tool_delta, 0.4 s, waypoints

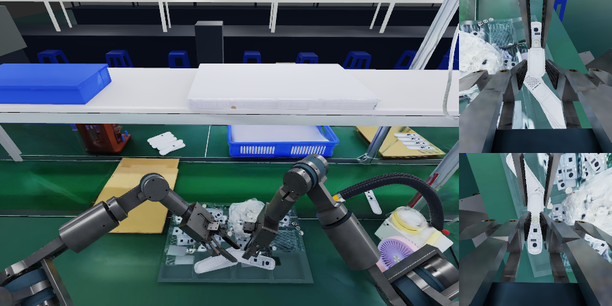R 58 681 341, -24 97 6, 25 0 97, 16. L 17 706 352, 65 75 -17, -25 0 -97, 35. Base. Camera 797, 0 63 78, 100 0 0

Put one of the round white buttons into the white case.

R501499509500500500484 L500500500500500500479 B500500500
